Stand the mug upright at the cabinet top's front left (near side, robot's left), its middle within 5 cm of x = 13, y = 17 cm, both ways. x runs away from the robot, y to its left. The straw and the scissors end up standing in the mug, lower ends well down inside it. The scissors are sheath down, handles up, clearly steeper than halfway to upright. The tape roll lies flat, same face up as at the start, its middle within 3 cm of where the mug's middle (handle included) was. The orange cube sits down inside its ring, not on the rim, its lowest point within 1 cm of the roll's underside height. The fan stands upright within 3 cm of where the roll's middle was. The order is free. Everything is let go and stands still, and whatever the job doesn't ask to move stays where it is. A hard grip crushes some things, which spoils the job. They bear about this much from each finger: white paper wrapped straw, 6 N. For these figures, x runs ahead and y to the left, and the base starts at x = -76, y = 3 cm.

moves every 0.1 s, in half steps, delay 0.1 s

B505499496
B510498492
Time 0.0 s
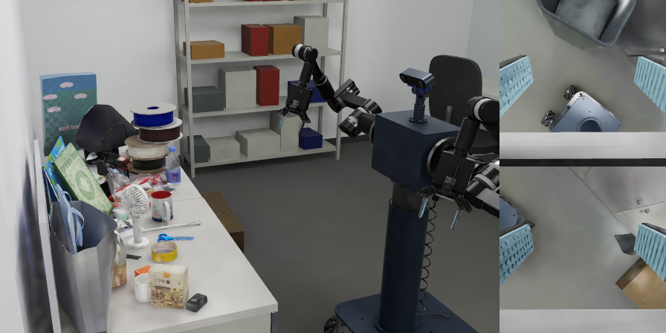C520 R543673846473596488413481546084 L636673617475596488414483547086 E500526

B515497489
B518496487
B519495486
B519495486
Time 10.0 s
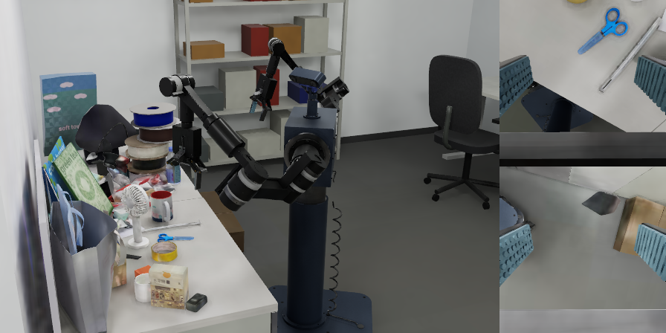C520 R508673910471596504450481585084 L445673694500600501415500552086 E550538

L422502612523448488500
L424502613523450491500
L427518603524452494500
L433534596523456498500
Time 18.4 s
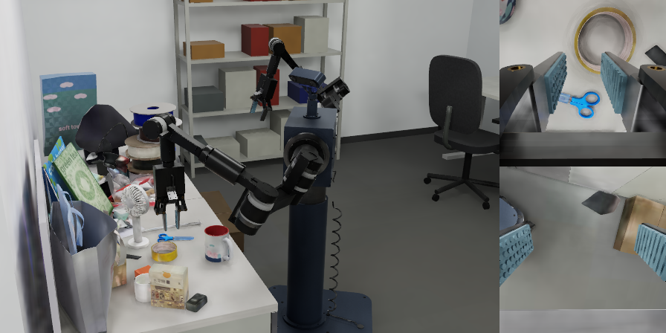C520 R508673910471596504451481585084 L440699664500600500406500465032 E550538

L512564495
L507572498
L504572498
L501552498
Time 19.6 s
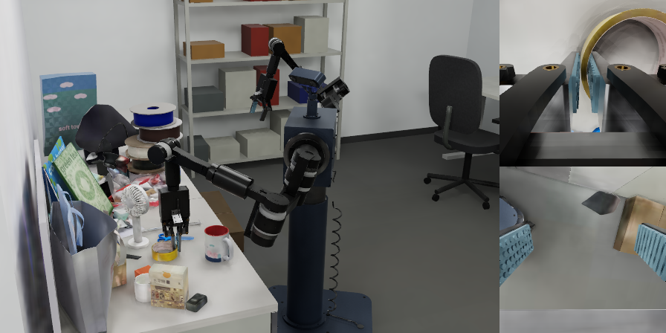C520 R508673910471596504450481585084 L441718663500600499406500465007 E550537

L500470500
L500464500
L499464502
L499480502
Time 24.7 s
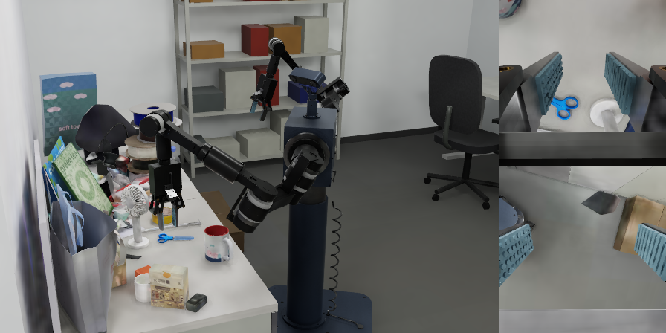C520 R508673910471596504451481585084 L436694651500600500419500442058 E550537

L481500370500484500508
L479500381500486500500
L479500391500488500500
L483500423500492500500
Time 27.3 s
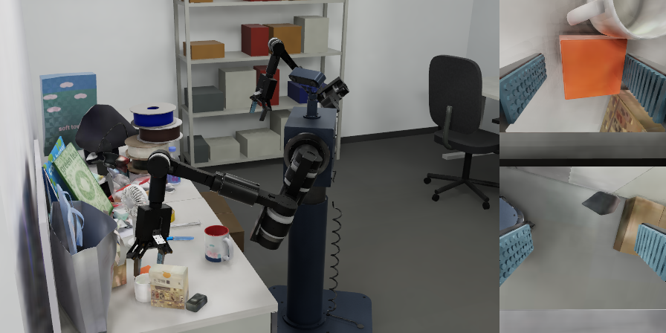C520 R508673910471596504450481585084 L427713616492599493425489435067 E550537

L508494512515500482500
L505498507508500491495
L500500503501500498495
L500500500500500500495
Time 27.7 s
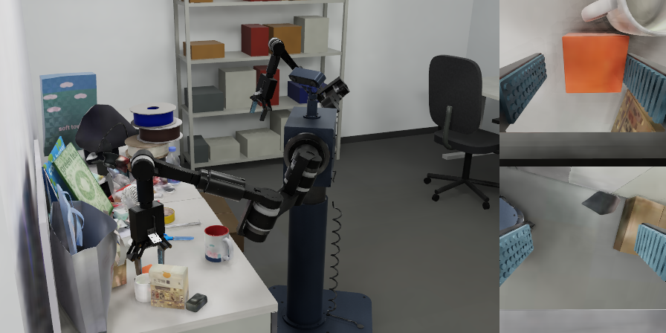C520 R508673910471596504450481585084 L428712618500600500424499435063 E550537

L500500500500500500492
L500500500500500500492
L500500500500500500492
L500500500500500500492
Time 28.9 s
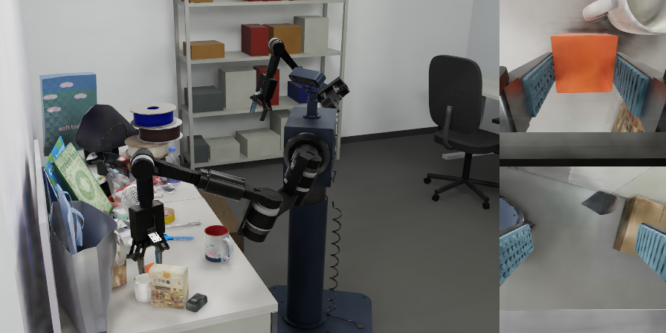C520 R508673910471596504450481585084 L428711618500600500424500435049 E550537

L500446500
L500456500
L497470500
L499486502
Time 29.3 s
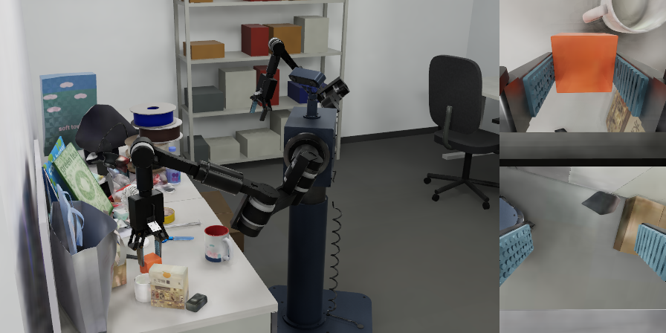C520 R508673910471596504450481585084 L428702618500600500424500435049 E550537

L500496500
hold
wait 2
L507492516
L514484533
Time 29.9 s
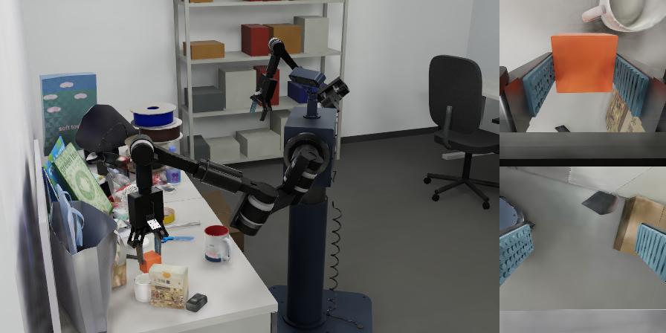C520 R508673910471596504450481585084 L428701620500600499424500435049 E550537

L526488569500504500500
L537496596500508500500
L537500615500510500500
L535502623500508500500
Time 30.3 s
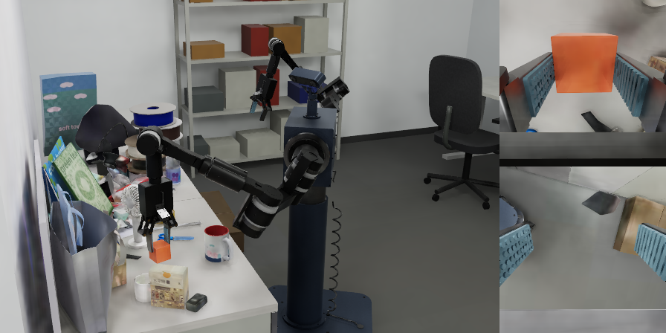C520 R508673910471596504450481585084 L435699638500600500422499437049 E550537

L527500627500510500500
L520500626500510500500
L510500628500510500500
L503500628500510500500
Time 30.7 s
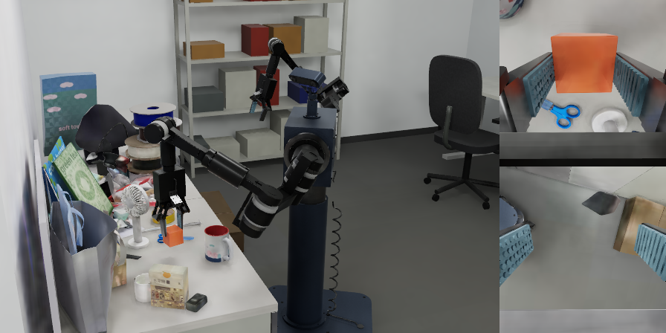C520 R508673910471596504450481585084 L440699668500600500418500442049 E550537

L493500627498510499500
L485500626498510499500
L477502627500510500500
L471502625500510500500
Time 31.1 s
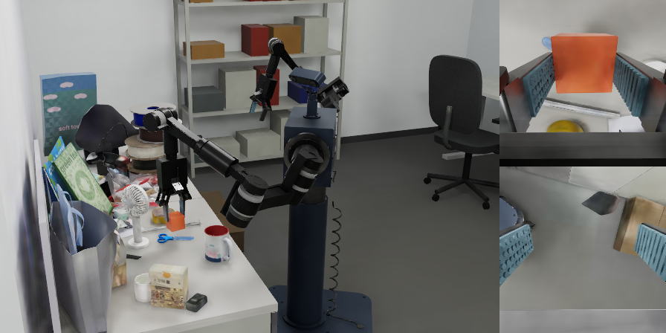C520 R508673910471596504450481585084 L436699694500600499415500447049 E550537

L461500624500508500500
L454500626500508500500
L451502618500508500500
L447504610500508500500
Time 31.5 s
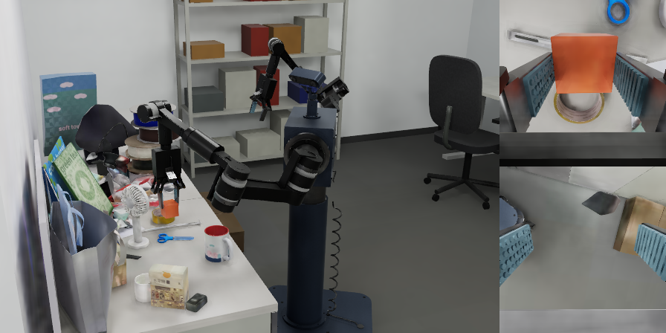C520 R508673910471596504450481585084 L427699717500600500413500451049 E550537

L461512577
L477522549498504499500
L489514522
L496504507
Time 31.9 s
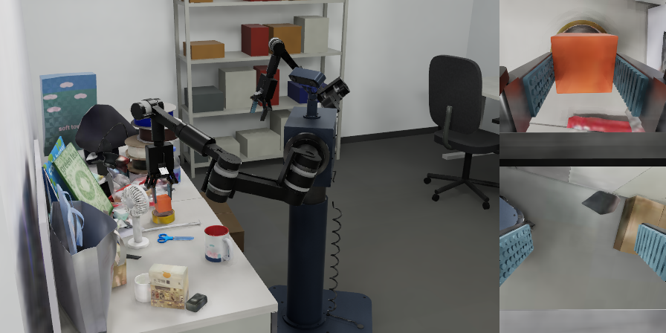C520 R508673910471596504451481585084 L420702729500600499411500454049 E550537

hold
hold
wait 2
L504506501
L507510501
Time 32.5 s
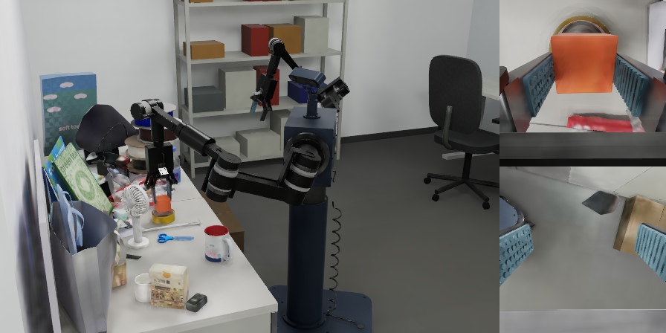C520 R508673910471596504451481585084 L421702729500600499411500455049 E550537

L504518501
L500526500
L500532500
L500534500
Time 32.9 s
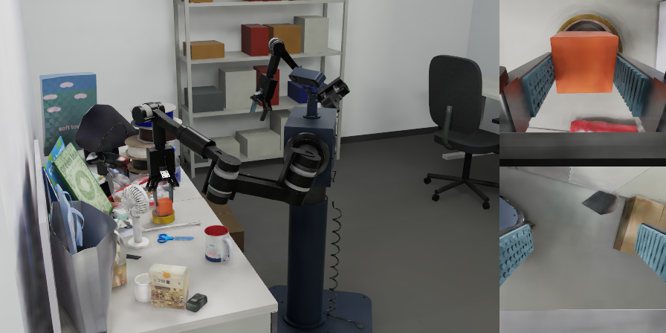C520 R508673910471596504451481585084 L421707730500600500411500454050 E550537

L500530497
L501522498
L500512500
L500504500
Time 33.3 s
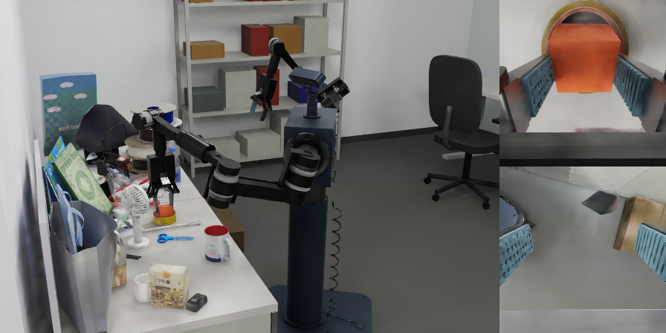C520 R508673910471596504451481585084 L422712729501600499411500455050 E550537

hold
hold
L500500500506500505500
L501500498512500507500
L499500494522498511500
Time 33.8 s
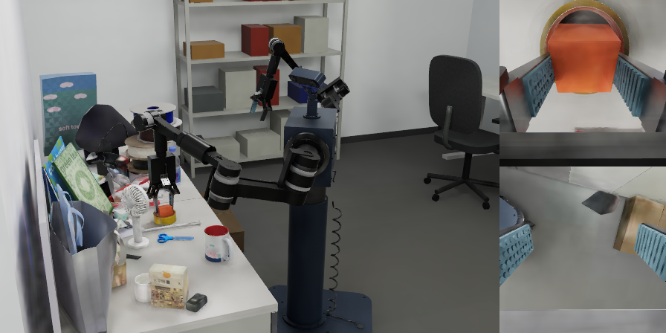C520 R508673910471596504451481585084 L422712729498600503411500455050 E550537

L501500493531498516500
L501500490525500513500
L501500493516500508500
L501500498507500504500
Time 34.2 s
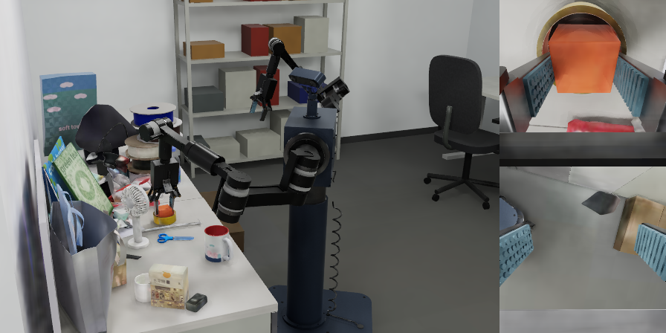C520 R508673910471596504450481585084 L422712727489597521411499454050 E550537

hold
hold
hold
L500500500500500500514
L500500500500500500514
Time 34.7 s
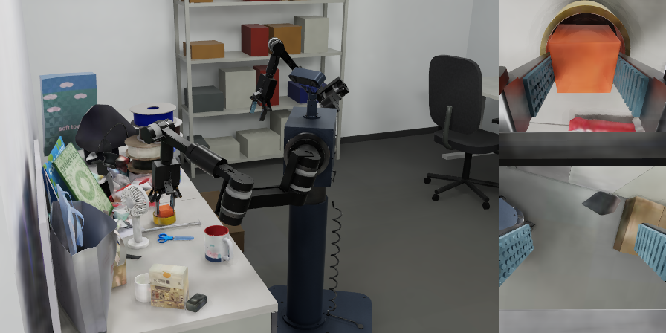C520 R508673910471596504450481585084 L422712728488597522411500454051 E550537

L500500500500500500512
L500500500500500500505
hold
hold
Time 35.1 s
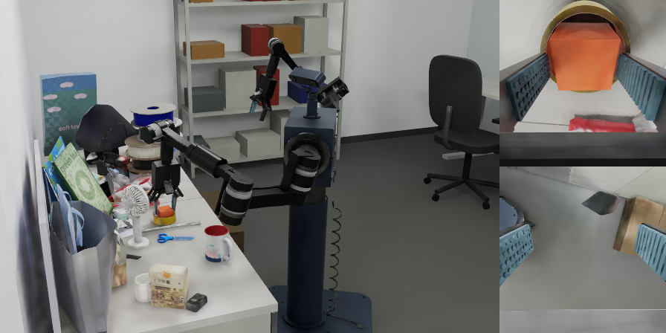C520 R508673910471596504450481585084 L422712728488597522411500454061 E550537

hold
L500488497
L501476496
L505450491500506500500
L509430486498514499500
L510450485496534499500
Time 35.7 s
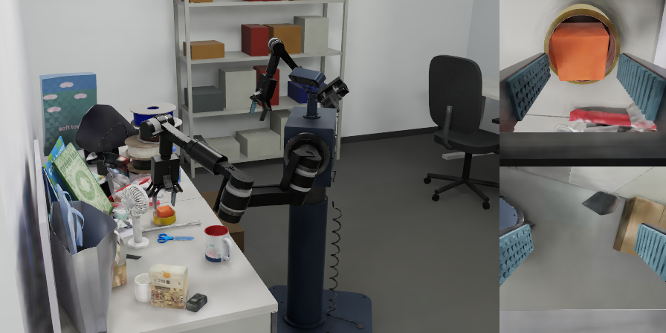C520 R508673910471596504450481585084 L422703725490597522409500458061 E550537

L511480483493550499500
L514496480491562498500
L515500479488572498500
L516500477490572499500
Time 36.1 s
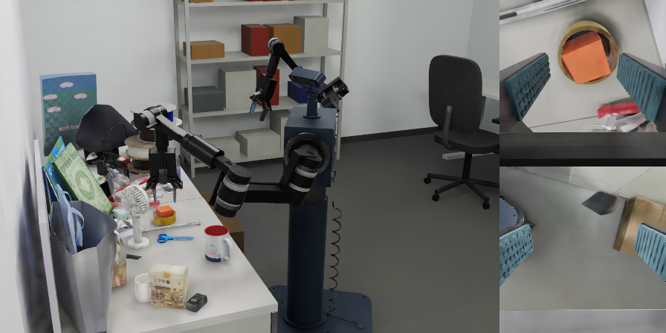C520 R508673910471596504450481585084 L425700721500598518400499505061 E550537

L516500477489572501500
L515500476489572504500
L514500478491572505500
L515500476491574505500
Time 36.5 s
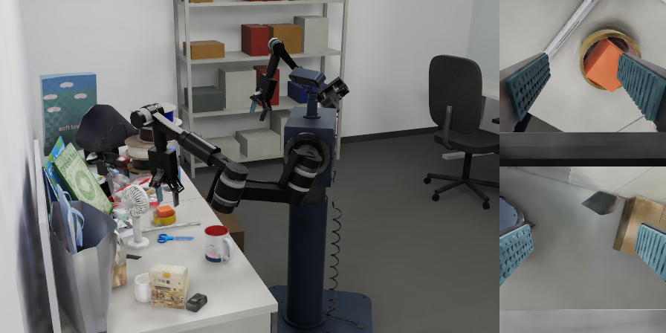C520 R508673910471596504450481585084 L429700715505600507423499564061 E550537

L515500476491574508500
L512500479494566508500
L511498481495558509500
L507498485498540506500
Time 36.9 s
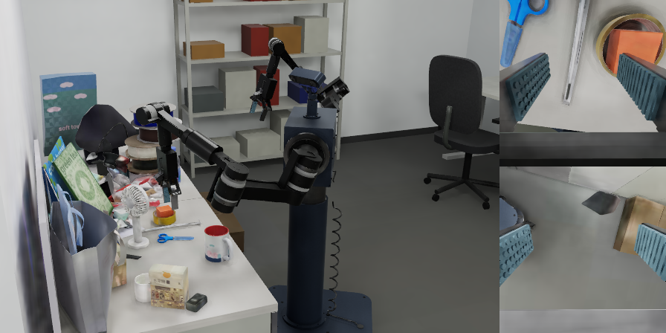C520 R508673910471596504450481585084 L432700712502600501459500591061 E550537

L503500490499522504500
L501500496499510502500
hold
hold
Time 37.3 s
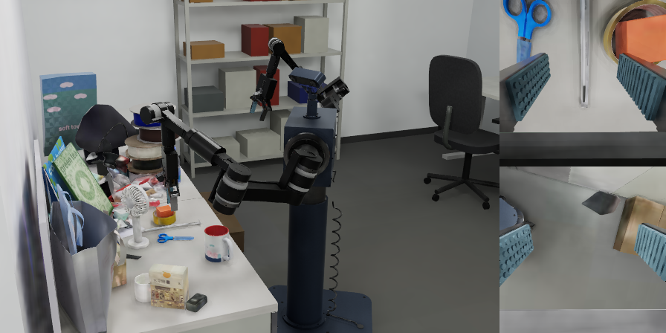C520 R508673910471596504450481585084 L432700710500600500468500595061 E550537

hold
hold
L513510506500500500466
L525520511500500500466
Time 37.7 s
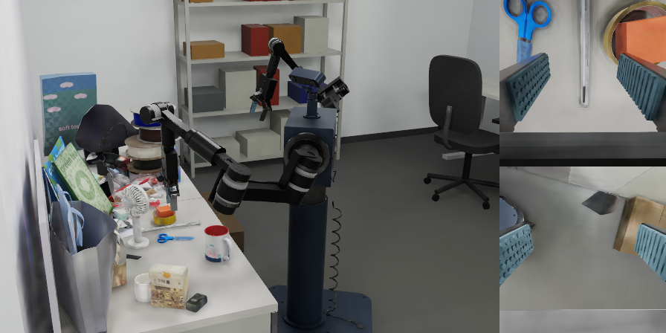C520 R508673910471596504450481585084 L433701711500600500469500595054 E550537

L525544511500502500474
L519564508500500500494
L512566505500500500507
L504560501
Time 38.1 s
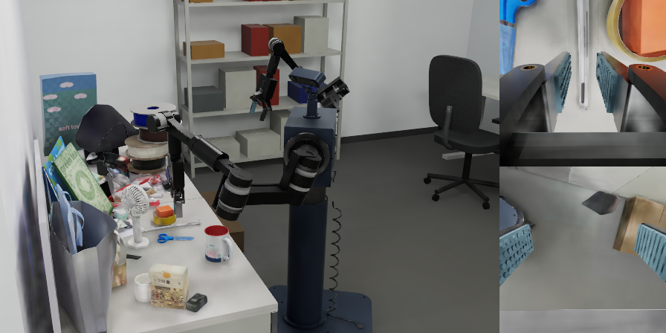C520 R508673910471596504450481585084 L438712713500600500469500595025 E550537

L500542500
L500528500
L498514499
L501504498
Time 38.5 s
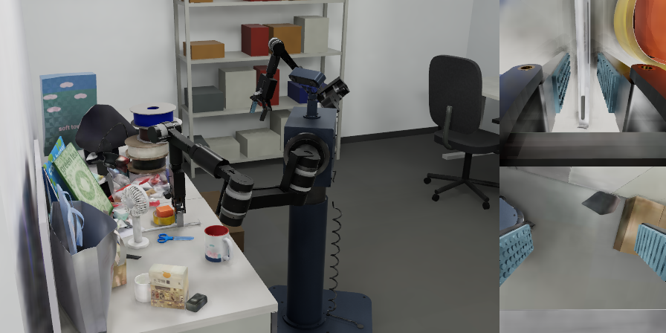C520 R508673910471596504450481585084 L438719713500600500469500595025 E550537

hold
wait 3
L498502499
L497504500
L497504500
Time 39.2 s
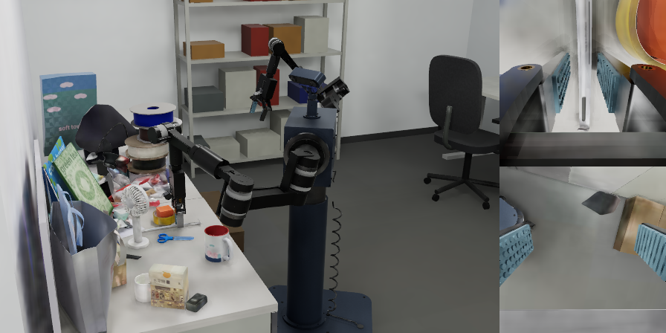C520 R508673910471596504450481585084 L437719713500600500469500595025 E550537

L500504500
L500504500
L500504500
L500504500
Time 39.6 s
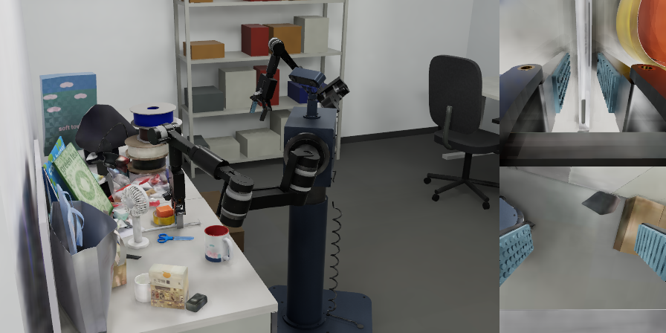C520 R508673910471596504450481585084 L437720713500600500469500595025 E550537

L500506500
L500506500
L500500500
hold
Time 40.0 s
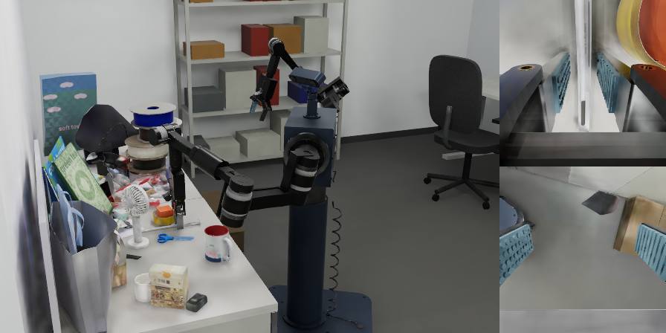C520 R508673910471596504450481585084 L437720713500600500469500595026 E550537

hold
L500498500
L500496500
hold
L500498500500500500491
L501498498500500500491
L501498498500500500493
L500496500
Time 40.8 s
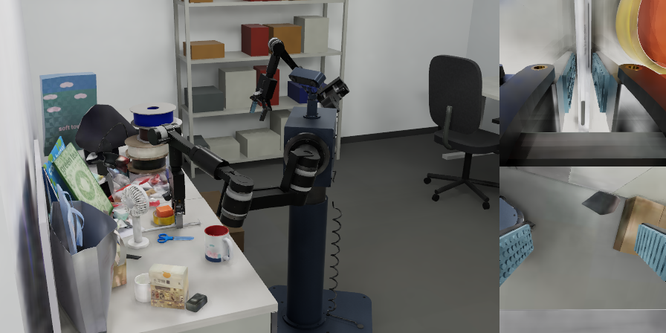C520 R508673910471596504450481585084 L437720713500600500469500595015 E550537

L500498500500500500496
hold
hold
hold
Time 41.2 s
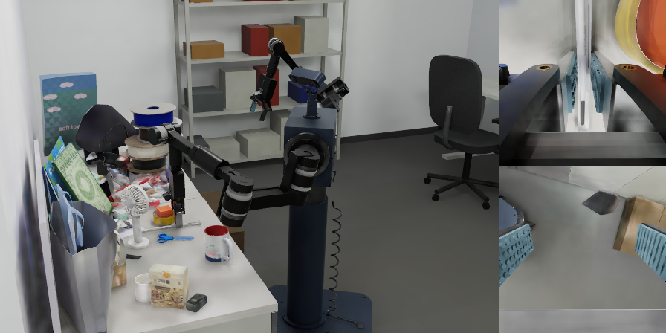C520 R508673910471596504450481585084 L437720713500600500469500595012 E550537

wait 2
L500494500
L500488500
L500476500
L500468500
